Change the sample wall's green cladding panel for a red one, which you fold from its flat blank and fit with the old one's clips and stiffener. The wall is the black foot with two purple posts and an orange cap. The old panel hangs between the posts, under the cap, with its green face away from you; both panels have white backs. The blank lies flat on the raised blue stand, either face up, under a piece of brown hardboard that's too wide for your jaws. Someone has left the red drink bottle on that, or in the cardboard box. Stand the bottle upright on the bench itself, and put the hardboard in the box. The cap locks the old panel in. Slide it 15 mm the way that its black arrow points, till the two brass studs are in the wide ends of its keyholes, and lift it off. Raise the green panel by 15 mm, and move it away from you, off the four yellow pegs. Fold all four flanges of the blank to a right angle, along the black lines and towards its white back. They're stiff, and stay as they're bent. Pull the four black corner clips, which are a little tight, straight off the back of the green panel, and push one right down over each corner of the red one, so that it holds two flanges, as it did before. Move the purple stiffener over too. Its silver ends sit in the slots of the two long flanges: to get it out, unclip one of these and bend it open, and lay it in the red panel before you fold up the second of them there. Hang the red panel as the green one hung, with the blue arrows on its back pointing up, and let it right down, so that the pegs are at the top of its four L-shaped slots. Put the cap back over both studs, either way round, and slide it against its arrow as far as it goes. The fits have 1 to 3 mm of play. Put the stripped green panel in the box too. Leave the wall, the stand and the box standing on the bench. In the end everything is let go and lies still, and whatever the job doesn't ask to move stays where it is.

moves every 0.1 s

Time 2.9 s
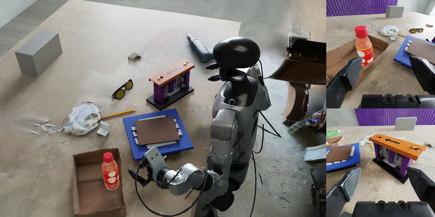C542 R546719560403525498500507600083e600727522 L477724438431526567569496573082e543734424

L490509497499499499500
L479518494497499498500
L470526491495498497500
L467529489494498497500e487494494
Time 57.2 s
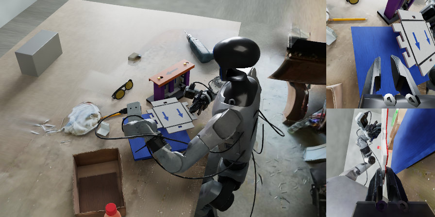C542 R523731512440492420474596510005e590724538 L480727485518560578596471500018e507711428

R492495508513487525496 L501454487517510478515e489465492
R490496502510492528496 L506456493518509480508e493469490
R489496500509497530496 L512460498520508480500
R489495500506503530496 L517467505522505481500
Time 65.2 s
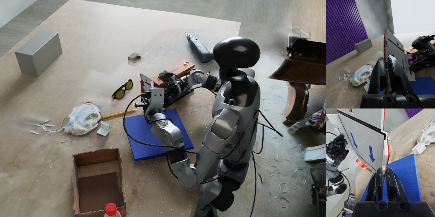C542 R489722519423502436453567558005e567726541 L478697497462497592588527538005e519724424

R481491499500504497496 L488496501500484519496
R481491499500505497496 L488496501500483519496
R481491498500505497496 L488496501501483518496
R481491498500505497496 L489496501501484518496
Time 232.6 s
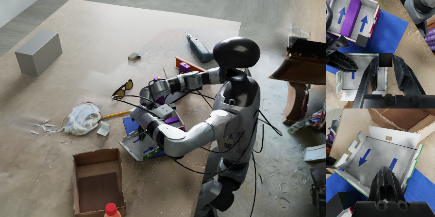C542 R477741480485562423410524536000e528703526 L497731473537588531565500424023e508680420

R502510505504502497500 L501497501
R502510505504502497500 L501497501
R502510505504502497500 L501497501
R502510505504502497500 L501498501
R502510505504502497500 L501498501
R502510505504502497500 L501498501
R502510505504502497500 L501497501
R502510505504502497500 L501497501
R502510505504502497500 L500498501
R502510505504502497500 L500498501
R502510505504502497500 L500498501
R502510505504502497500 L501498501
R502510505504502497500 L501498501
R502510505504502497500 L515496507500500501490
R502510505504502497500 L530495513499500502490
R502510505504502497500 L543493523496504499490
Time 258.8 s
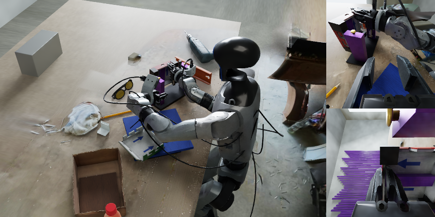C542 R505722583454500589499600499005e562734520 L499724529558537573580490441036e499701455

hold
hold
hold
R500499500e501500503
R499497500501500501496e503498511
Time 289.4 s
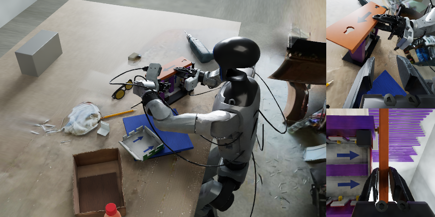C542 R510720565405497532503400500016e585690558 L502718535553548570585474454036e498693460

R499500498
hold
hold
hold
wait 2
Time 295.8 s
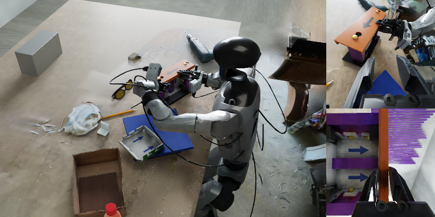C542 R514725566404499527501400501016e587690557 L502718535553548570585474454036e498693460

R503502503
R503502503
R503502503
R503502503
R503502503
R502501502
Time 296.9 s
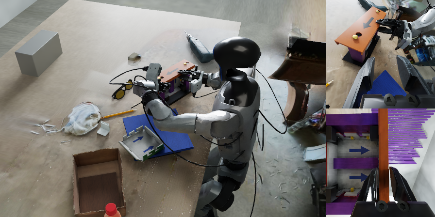C542 R514726566404500527500400502027e587689557 L502718535553548570585474454036e498693460

R501500501501500500518
R499498500
R499497500
R499497501
R499497500
R508497498
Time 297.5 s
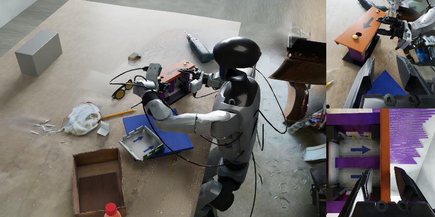C542 R515726566404501527500400502037e587689557 L502718535553548570585474454036e498693460

R516498495
R517497495
R513496494
R509496496 L495506492492503507500
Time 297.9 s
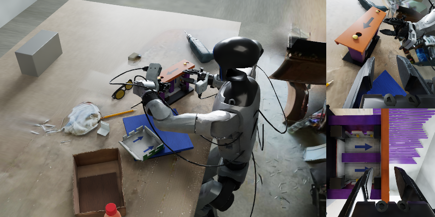C542 R520726565404501527500400502037e588686557 L502718534553548570585474454036e498692461

R507497497 L491511483484506513500
R505497498 L485517474477507520494
R504498498 L483520470476506522494
R503497499 L481520466475507525493
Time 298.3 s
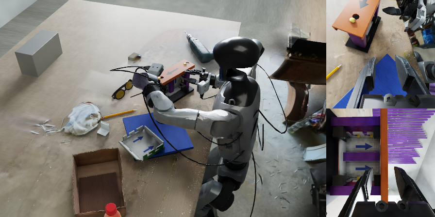C542 R522726564404500527500400502037e589685556 L498721526545573552585482451030e499685462

R502498499 L480520463474508527500
R501498499 L478519460474509528500
L475518458474510528500
R501499499 L472518457474511528500
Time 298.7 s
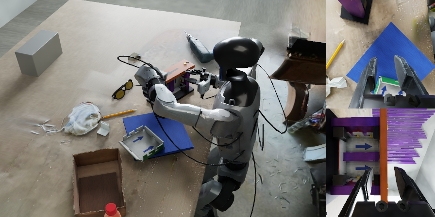C542 R523726564404500527500400502037e589685556 L491726513523595522582494444028e500678461

L470518456474512528500
R501499499 L469517459476512525500
R502500498500500501500 L470516463478512522500
R503502495499500502500 L471513469482511518500
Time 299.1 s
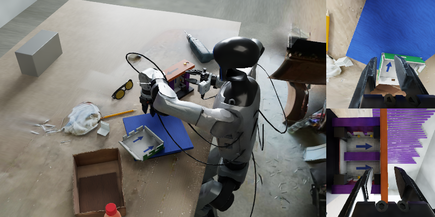C542 R523726563404500528500400502037e589685556 L482731500497600495573499432028e500675461

R505504492497500503500 L473512473485511516500
R505506490496500504500 L476509479488509513500
R505506489495500504500 L479507483490508510500
R504507491495502503500 L485503490494505507500
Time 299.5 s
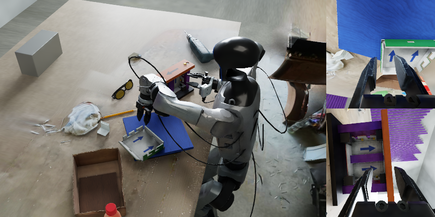C542 R525729561404499529504400509037e590689556 L477735494485597483565497424028e500675460

R503507493495504502500 L490501494497502504500
R501507495495505501500 L493500496499500503500e503494503
R500507498495505500500 L494500497e503493503
R499506500496505499500 L497501497
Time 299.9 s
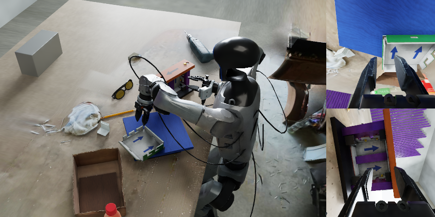C542 R526732559406500535505401515037e591693555 L475734493482597483564498423028e501673461

R499505500496504499500 L497502497
R498503501497503499500 L496500498
R498501501498502500500 L496499498
R497501501498501500500 L496499498
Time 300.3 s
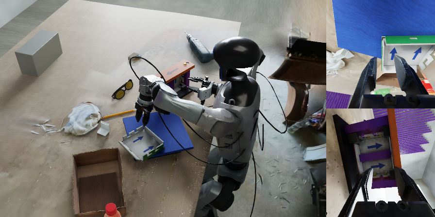C542 R526733560408504538504402519037e591694555 L475735493482597483563498423028e501673461

R497500501 L496499498
R498499500 L496499498
R498499500 L495499498
R498498499 L495499498
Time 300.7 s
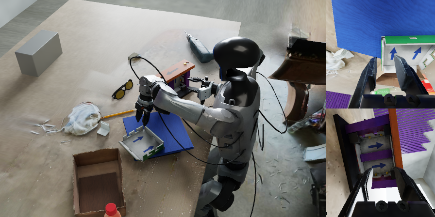C542 R525734560408505539503402520037e591694555 L476735493482597482563497423028e501673461

R498498499 L496499499
R498498499 L496499499
R498498499 L496499499
R498498499 L496499499
R498497500 L496499499
R498498500 L496499499
R499498500 L496499499
R499498500 L498499500
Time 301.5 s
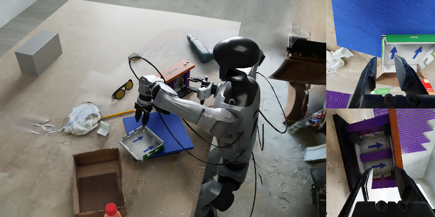C542 R525734560408505539504402520037e591694555 L475735493482597482564498423028e501673461

R499498499
R499498499
R499498499
R499498499
R499498499
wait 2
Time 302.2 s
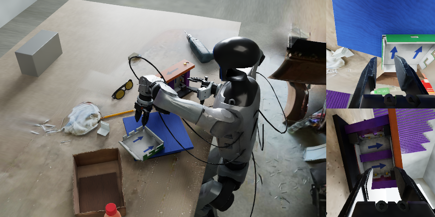C542 R525734560408505539504402520037e591694555 L475735493482597482564498423028e501673461

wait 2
L496508498500500502500
L492515497
L492520496499500502493
L493520497499500502493
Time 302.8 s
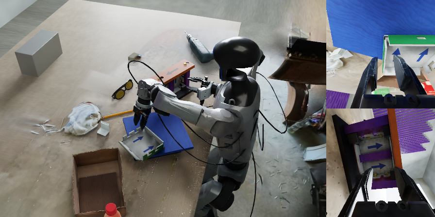C542 R525734560408504539504402520037e591694555 L473739492480596482565499424023e500676461

L494518497500501501495
L494517496
L496511497
L498505498
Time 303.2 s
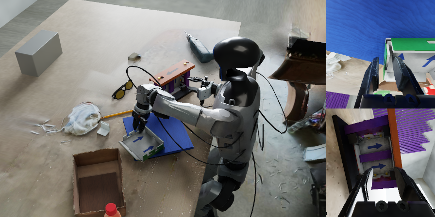C542 R525734560408504538504402520037e591694555 L472744491480596482564500423020e499679461

L499502499
L500502499
L500502499499500500480
L500502499499500500480
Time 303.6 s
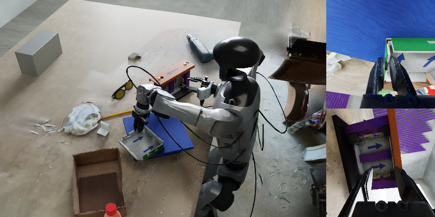C542 R525734560408504538504402520037e591694555 L471744492480596482564500424007e499679461

L499502499499500500492
L499502499
L500502499
L500502498
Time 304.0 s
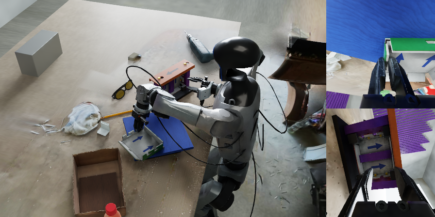C542 R525734560408504538504402520037e591694555 L471744492479596482565499424005e500679462

L500494498
L500486498
L500482499
L502484500
L502491501
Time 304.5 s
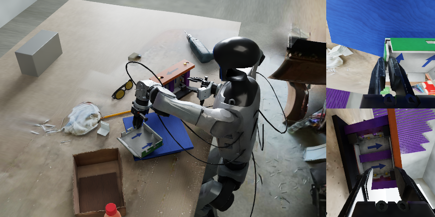C542 R525734560408504538504402520037e591694555 L471738491478596481565500424005e500676461

L502496501
L502499501
L501498501
hold
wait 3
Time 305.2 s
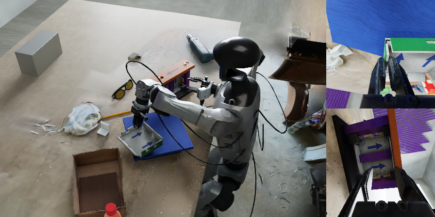C542 R525734560408504538504402520037e591694555 L471738491479596481564499424005e500675461

hold
hold
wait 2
L493492494501502498496
L485483488501503495496
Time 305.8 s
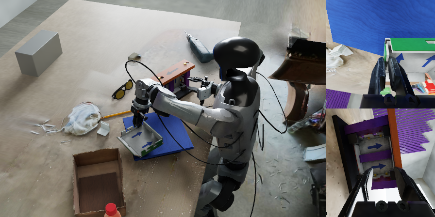C542 R525734560408504538504402520037e591694555 L470736490481597482564498423005e500675458

L479477474503507493496
L478477465504511493496
L481483454504515494496
L486490454504518495496
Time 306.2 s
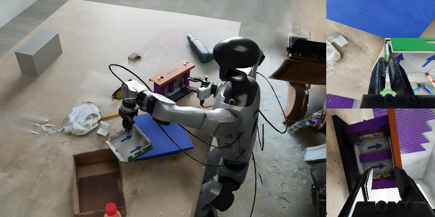C542 R525734560408504538504402520037e591694555 L463729477488599490555498417005e500673446

L488497452503519497496
L489504453502520498496
L486511453501518501496
L483515453500517503496
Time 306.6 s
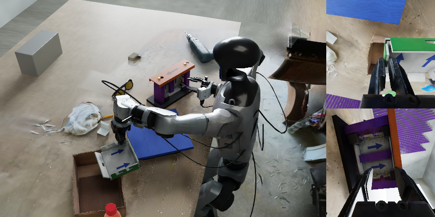C542 R525734560408504538504402520037e591694555 L458729460487599496537502407005e501675436

L483517461498515504496
L483516466496512504496
L484517473496508505496
L485517477495506505496
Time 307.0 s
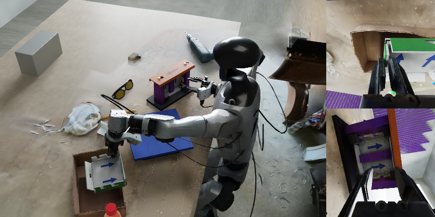C542 R525734560408504538504402520037e591694555 L452734451481598498524502403005e500679435

L487516481495504505496
L489514484495503504496
L494510488496501502496
L498507492
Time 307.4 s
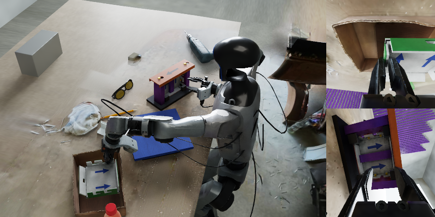C542 R525734560408504538504402520037e591694555 L448737447475597495519500402005e499681436

L500505495
L501505496
L501505496
L502505496
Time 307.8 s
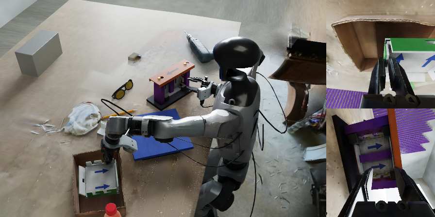C542 R525734560408504538504402520037e591694555 L447737447474597495519500402005e499681437

L502505496
L502505496
L501505496
L501505495
L501505495
L501505496
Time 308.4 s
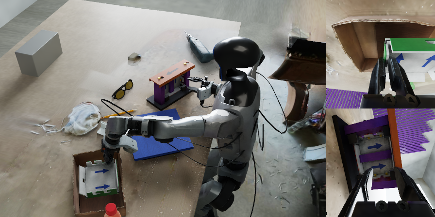C542 R525734560408504538504402520037e591694555 L448737447474597495519500402005e499681437

L501504495
L501504495
L501505496
L501505496
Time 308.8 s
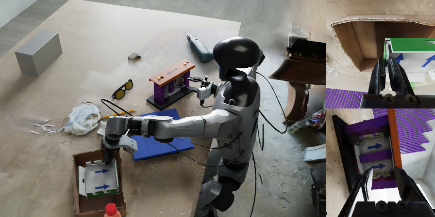C542 R525734560408504538504402520037e591694555 L447737447474597495519500402005e499681437

L502505497
L502505496
L502505496
L501504496
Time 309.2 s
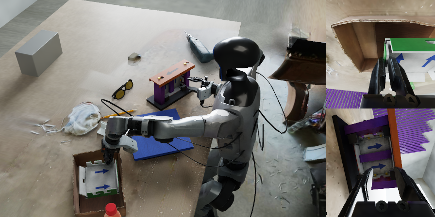C542 R525734560408504538504402520037e591694555 L448737447474597495519500402005e499681437

L501504496
L501504496
L501504496
L501504496
L501504496
L499514497499500499496
L497525498500500500496
L497535497
L498537495
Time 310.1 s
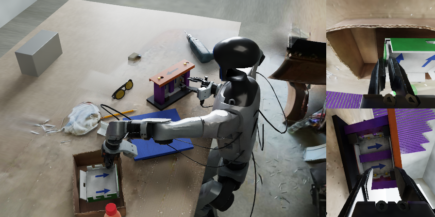C542 R525734560408504538504402520037e591694555 L447745448475597497518501402005e498685438

L499535495
L499531495
L500526496
L498521494
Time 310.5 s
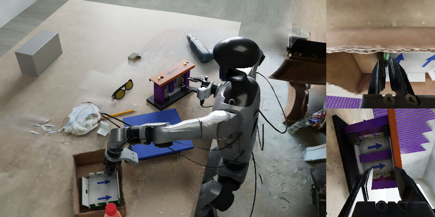C542 R525734560408504538504402520037e591694555 L447755448475597497518501402005e498690440

L498512493
L499507494
L502505494
L503506495
L503506495
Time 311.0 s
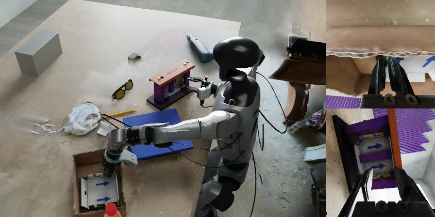C542 R525734560408504538504402520037e591694555 L446756448474596496519501402005e497692441

L503506495
L503505494
L503505494
L503505494
L503505494
L503505494
L502505495
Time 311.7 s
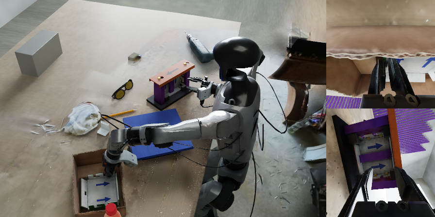C542 R525734560408504538504402520037e591694555 L446756448474596496519501402005e497692440

L502505496
L502504496
L503504496
L503505496
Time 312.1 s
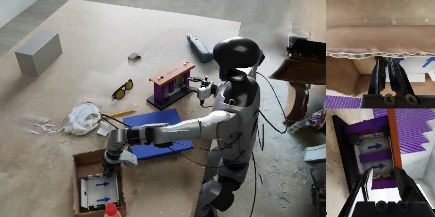C542 R525734560408504538504402520037e591694555 L446756447474596496519501402005e497692441

L503505496
L502504496
L502504497
L502504497
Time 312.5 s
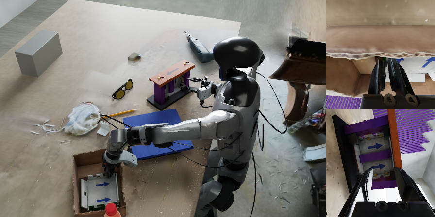C542 R525734560408504538504402520037e591694555 L446756447474596496519501402005e497692441

L503504497
L502504497
L503504497
L502504496
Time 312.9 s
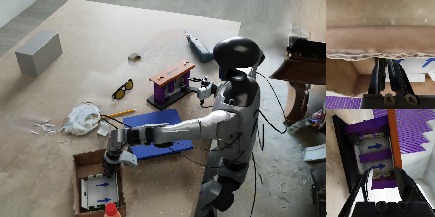C542 R525734560408504538504402520037e591694555 L447757447474596495519500402005e497692440

L502504497
L502504497
L502504498499501499514
L502504498499500499514
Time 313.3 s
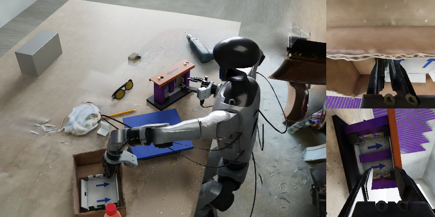C542 R525734560408504538504402520037e591694555 L447757447474596496519501402011e497692440

L502504497499500499511
L502503496
L502503496
L502504497
L502504497
L502492497
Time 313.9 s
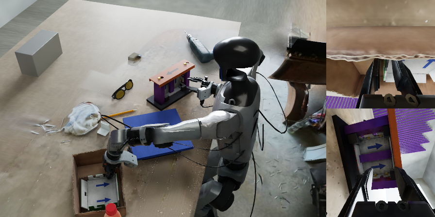C542 R525734560408504538504402520037e591694555 L447756447474596496519501402018e498691440

L502481497
L503470499
L503466502
L503468503
